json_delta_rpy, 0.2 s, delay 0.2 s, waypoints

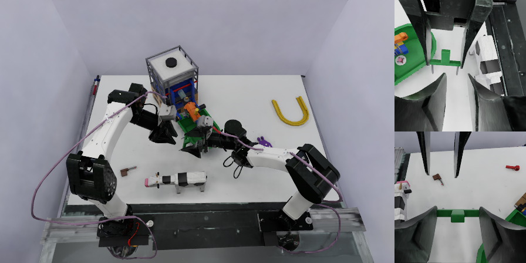R 267 74 186, 17 98 -8, 98 -17 2, 59. L 256 114 238, -16 -88 -46, -99 12 12, 28. Camera -169 60 981, 52 -3 -86, -3 -100 2

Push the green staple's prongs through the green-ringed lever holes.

{"right": {"position": {"x": 69.7, "y": -11.9, "z": 20.0}, "rotation": {"roll": -7.7, "pitch": -11.4, "yaw": -10.2}, "grip": 0.20}, "left": {"position": {"x": -0.3, "y": 0.0, "z": -0.4}, "rotation": {"roll": -0.1, "pitch": -0.4, "yaw": 0.7}, "grip": 0.31}}
